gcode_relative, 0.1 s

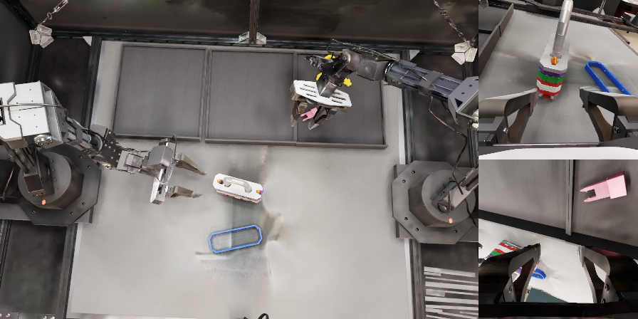R 173 -133 75, -39 35 -85, -4 -93 -37, 43. L 14 112 54, -17 -92 -35, -97 10 21, 48. Camera -164 10 1061, 23 1 -97, 5 -100 0

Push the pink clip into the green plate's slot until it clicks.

T1 G91 G1 X3.2 Y-3.0 Z-1.0 A-1.7 B0.4 C-3.8 S44.4
T2 G91 G1 X0.4 Y-5.2 Z-1.4 A-2.7 B-2.8 C-1.4 S48.8
